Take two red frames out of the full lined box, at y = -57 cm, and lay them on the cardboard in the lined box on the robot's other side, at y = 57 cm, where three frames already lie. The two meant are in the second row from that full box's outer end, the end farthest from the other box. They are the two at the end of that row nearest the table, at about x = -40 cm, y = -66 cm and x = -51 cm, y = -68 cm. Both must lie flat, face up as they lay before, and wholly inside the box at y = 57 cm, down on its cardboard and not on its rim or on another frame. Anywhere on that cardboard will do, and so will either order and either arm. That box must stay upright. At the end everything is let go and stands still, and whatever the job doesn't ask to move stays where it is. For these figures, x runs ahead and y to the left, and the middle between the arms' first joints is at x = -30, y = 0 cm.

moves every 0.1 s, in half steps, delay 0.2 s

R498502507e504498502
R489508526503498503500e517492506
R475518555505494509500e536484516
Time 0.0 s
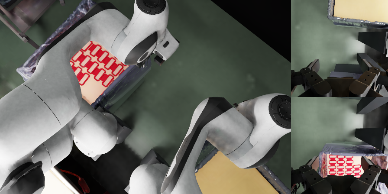C579 R505695326501600499434500425085e426609238 L573691265503600501433503426085e490610176

R459528583506492513500e557476530
R447536602508490515500e569474543
R429544615508490517500e574474555
R410556622507492520500e574476573
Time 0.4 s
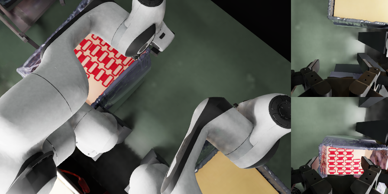C579 R498699338495600503438499422085e433606243 L573691265503600501433503426085e490610176

R393568626506492522500e570480593
R375580624503494519500e560488611
R358592615499496517500e543498625
R346604601495498515500e521510637
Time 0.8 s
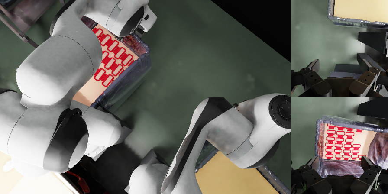C579 R474714366479598507444493417085e447602262 L573691265503600501433503426085e490610176

R342616581494500511500e497522643
R340628561493502507500e470534640
R338636536493502501500e445546630
R341650515490502495500e413560625
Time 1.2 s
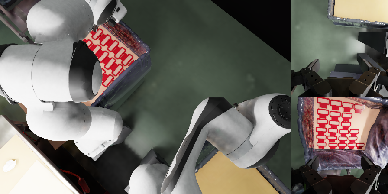C579 R441737382471596502446485417085e447607289 L573691265503600501433503426085e490610176

R340668496492502488500e386576619
R374658480495502483500e381582589
R412626469498504483500e393574551
R427616458500502482500e392574530
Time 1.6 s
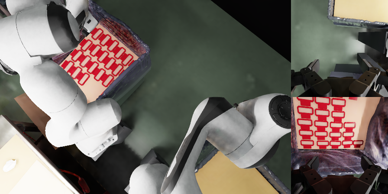C579 R412766381476597496445483418085e432618309 L573691265503600501433503426085e490610176

R441616453502500479500e390578516
R458602454504500480500e399576502
R473578465505500482500e420562492
R486558472505498485500e438550488
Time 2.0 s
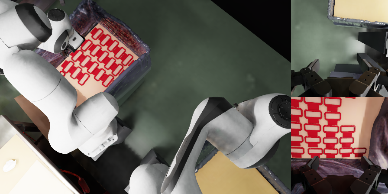C579 R398791371490599496442491419085e410633315 L573691265503600501433503426085e490610176

R491542478503498489500e455538489
R496524490503500494500e474522492
R499506501e492508497
hold
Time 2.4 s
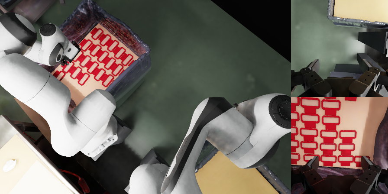C579 R394803365500600499442500418085e398643313 L573691265503600501433503426085e490610176

hold
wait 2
R490522501
R480544502
R473568503
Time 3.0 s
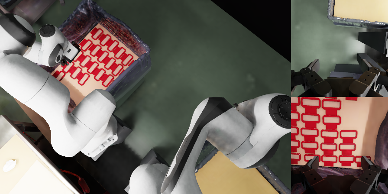C579 R394803365500600500442500418085e397645313 L573691265503600501433503426085e490610176

R473570506
R474556507
R474554507
R471560504
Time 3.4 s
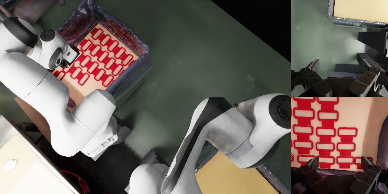C579 R389815365500600499443500418085e393655316 L573691265503600501433503426085e490610176

R476558503
R474558504
R473558506
R474558504
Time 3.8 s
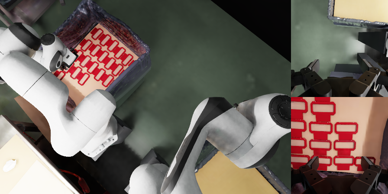C579 R384826366500600499443500418085e390667318 L573691265503600501433503426085e490610176

R476562503
R474560504
R476556506
R483556505
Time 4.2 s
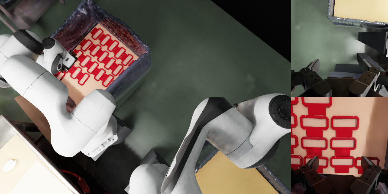C579 R379838366500600499442500418085e388678318 L573691265503600501433503426085e490610176

R484548503
R484544503
R489536502
R493524504
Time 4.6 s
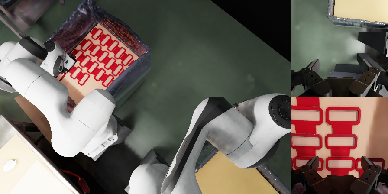C579 R375849367500600499442500418085e387689317 L573691265503600501433503426085e490610176

R496518504
R497518503
R497520500
R497518500
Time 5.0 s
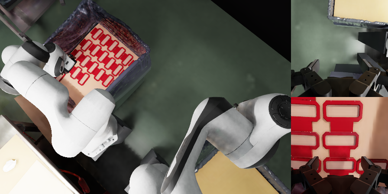C579 R374854367500600500442500418085e387695316 L573691265503600501433503426085e490610176

R497516500
R499516501
R500514500
R500508500
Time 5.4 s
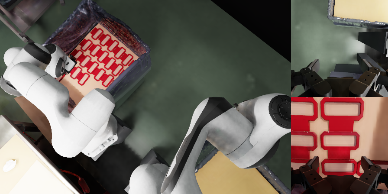C579 R373857367500600500442500418085e387698315 L573691265503600501433503426085e490610176

hold
hold
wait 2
R500516500
R499526501
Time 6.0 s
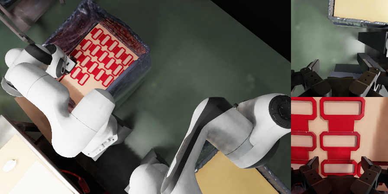C579 R373858367500600500442500418085e387701315 L573691265503600501433503426085e490610176

R500530503500502500500
R498522504
R497514503
R497514503
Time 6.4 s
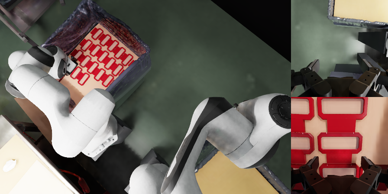C579 R373863367500600499442500419085e388705314 L573691265503600501433503426085e490610176

R500512500
R499512501
R499512501
R499512501e511512506
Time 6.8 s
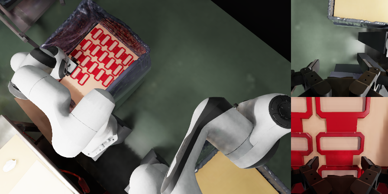C579 R373865367500600499442500419085e389707314 L573691265503600501433503426085e490610176

R501508501e510506508
hold
hold
hold
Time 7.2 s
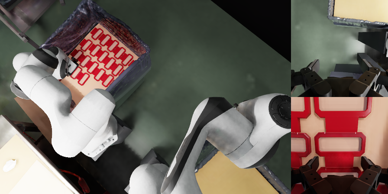C579 R373867367501600499442500419085e390709314 L573691265503600501433503426085e490610176

hold
hold
hold
R499494501500500500460
R500488503500500500460
